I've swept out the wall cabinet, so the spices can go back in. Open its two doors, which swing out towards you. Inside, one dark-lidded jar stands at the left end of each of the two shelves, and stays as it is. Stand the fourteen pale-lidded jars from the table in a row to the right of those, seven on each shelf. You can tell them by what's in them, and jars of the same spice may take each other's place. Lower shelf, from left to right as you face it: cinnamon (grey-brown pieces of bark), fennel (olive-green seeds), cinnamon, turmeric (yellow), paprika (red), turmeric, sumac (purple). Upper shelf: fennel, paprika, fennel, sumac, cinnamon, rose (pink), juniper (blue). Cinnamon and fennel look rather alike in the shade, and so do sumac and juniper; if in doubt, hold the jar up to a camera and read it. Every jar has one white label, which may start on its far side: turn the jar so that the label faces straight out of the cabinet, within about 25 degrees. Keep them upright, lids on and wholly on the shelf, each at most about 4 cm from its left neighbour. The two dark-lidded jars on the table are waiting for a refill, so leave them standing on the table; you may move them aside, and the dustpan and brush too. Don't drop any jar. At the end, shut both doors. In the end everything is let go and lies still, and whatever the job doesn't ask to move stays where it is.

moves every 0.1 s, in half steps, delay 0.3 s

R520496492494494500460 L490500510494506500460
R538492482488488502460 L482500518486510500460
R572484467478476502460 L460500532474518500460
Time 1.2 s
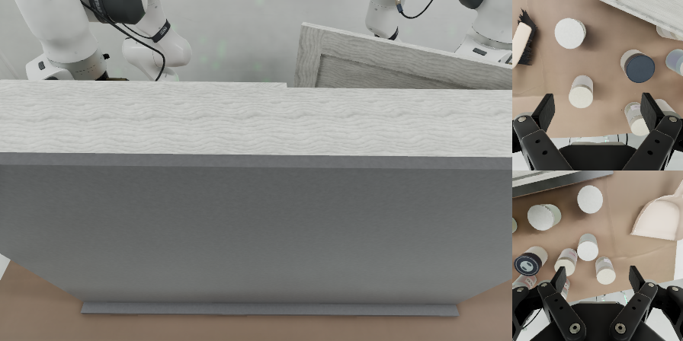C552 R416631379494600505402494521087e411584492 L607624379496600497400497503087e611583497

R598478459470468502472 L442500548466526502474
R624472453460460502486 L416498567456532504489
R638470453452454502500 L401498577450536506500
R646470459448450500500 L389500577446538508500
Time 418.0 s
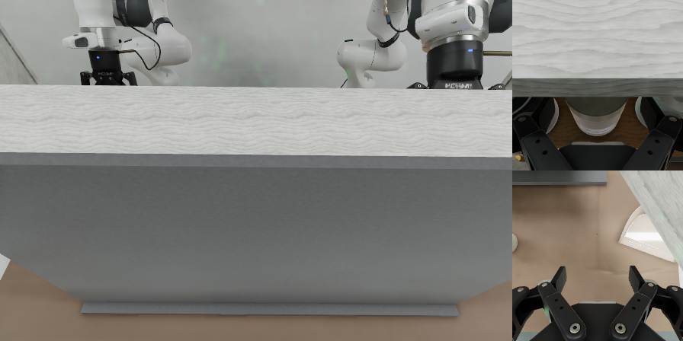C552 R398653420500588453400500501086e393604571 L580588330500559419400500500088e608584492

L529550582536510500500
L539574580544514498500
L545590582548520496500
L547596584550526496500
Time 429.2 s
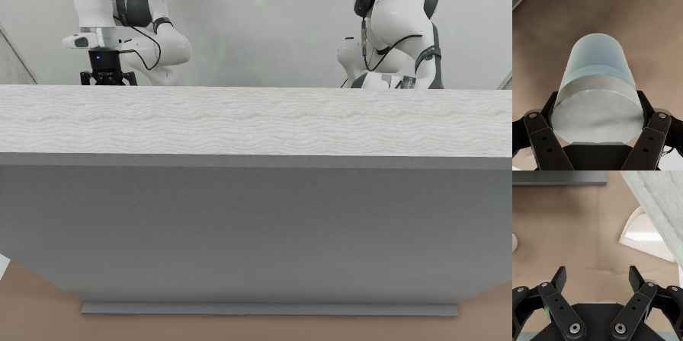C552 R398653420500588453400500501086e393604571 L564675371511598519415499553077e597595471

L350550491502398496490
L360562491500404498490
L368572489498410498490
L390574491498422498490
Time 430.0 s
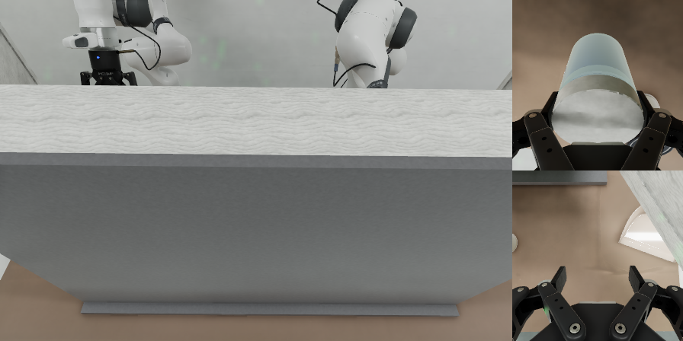C552 R398653420500588453400500501086e393604571 L519688373489597521412500453077e585606463

L488520488496484500490
L496510486496492500490
L498506486
L496506488
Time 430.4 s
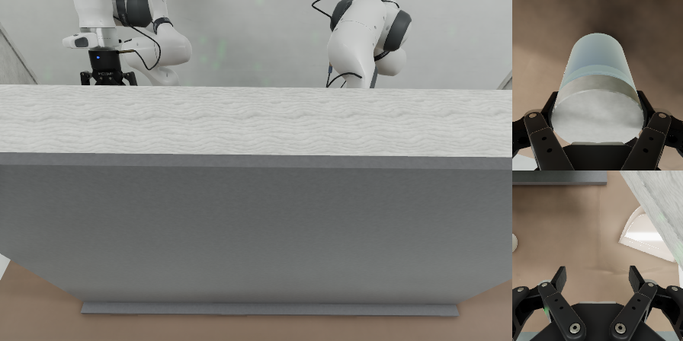C552 R398653420500588453400500501086e393604571 L513694374486597520421501439077e582607463

L494506490
L496506492
L496506496
L498504496
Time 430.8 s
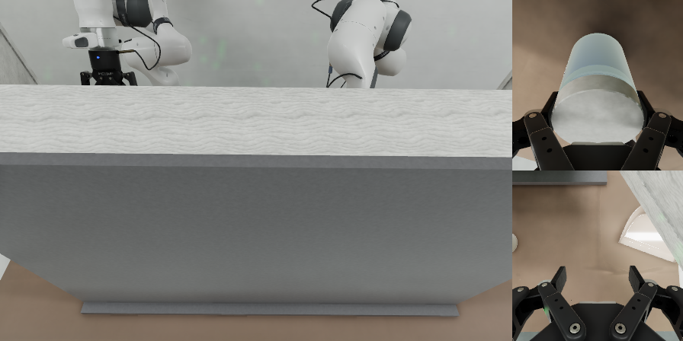C552 R398653420500588453400500501086e393604571 L513694373486597519422500437077e582607463

L498504498
hold
hold
hold
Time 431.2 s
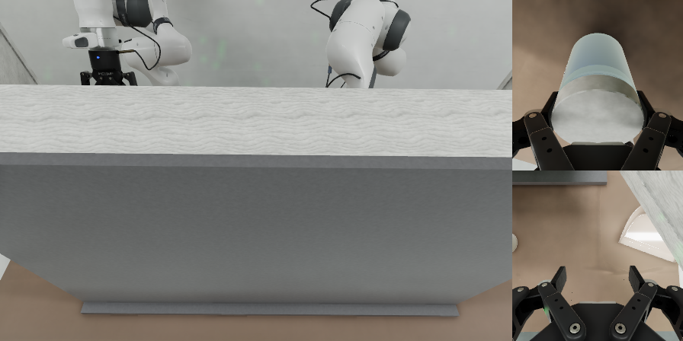C552 R398653420500588453400500501086e393604571 L513695373486597517422500437077e582607463

hold
hold
hold
L500510498
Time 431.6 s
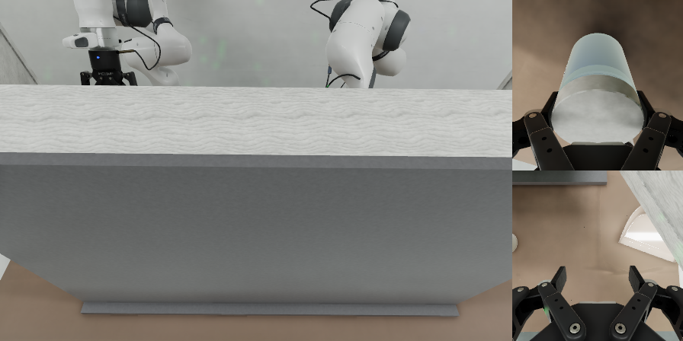C552 R398653420500588453400500501086e393604571 L513695372486597517422500437077e582607463

L500522498
L500526498
L500526500
L500520502
L500514504
L502508504
L502502504
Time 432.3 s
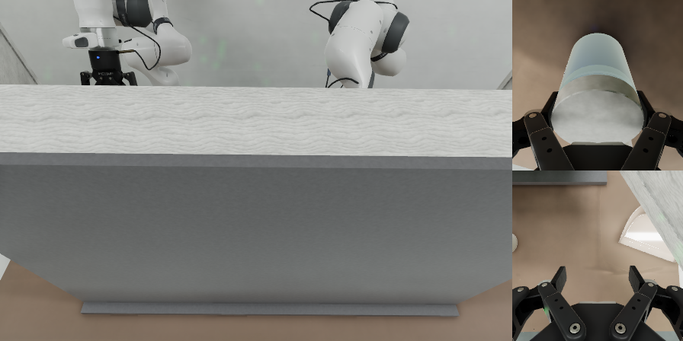C552 R398653420500588453400500501086e393604571 L512699372486597517423500437077e581608462

L502502506
L502502506
L502502506
L502502506
L502502506
L502502506
L502502506
L502502506
L502502504
L502502504
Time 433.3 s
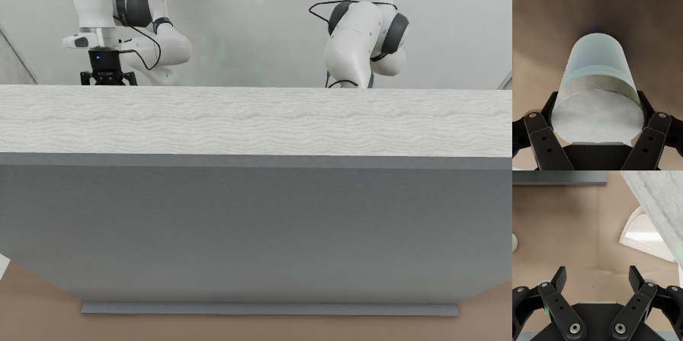C552 R398653420500588453400500501086e393604571 L512700372486597517423500436077e581609462

L502502504
L502502504
L502502504
L502502504502502498514
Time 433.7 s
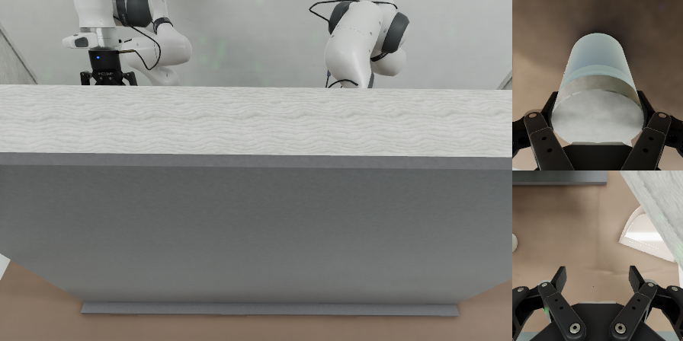C552 R398653420500588453400500501086e393604571 L512700372485597517423499437077e581608462

L502502504502500498512
L502502502502500498512
L502500502502500498508
L502494496
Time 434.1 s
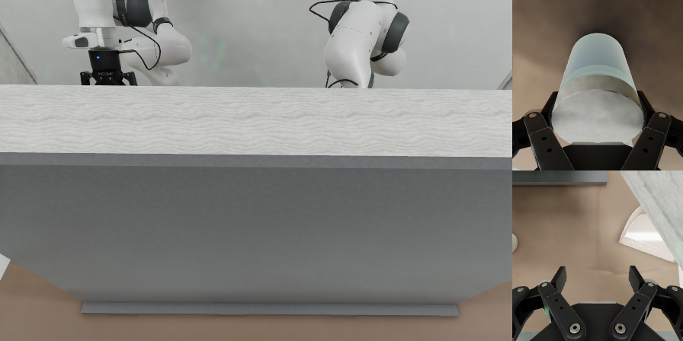C552 R398653420500588453400500501086e393604571 L512700372485597517422499437078e581608462

L502492494
L500492494
L500492494
L500494492
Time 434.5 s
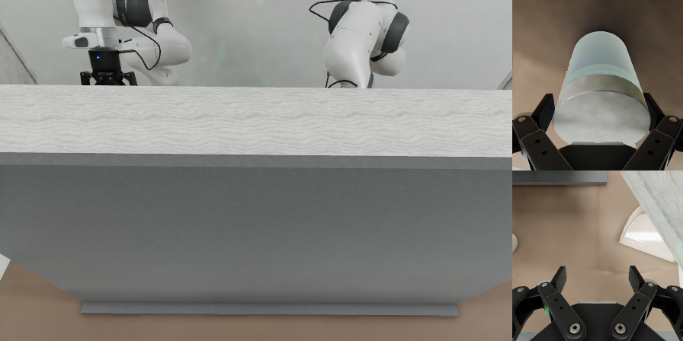C552 R398653420500588453400500501086e393604571 L512701373486597518422500437088e581608462

L502496494
L502500494
L502504496
L502506496
